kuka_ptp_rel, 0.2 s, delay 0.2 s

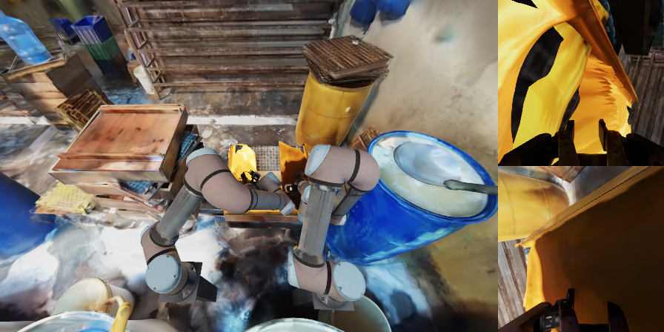R joints 78 -46 136 -228 -76 -83, 587 -252 727, 77 9 -64, -64 24 -73, 36. L joints 34 -46 94 17 41 198, 577 71 723, 78 19 -59, 50 37 78, 36. Camera -109 -3 1724, 62 4 -78, 4 -100 -2

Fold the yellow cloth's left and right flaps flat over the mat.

R: PTP_REL {A1 -0.44, A2 -0.43, A3 1.85, A4 -1.38, A5 0.38, A6 -0.19}
R: GRIP(35.9)
L: PTP_REL {A1 -1.16, A2 -0.71, A3 1.55, A4 0.47, A5 -0.42, A6 -1.68}
L: GRIP(36.5)
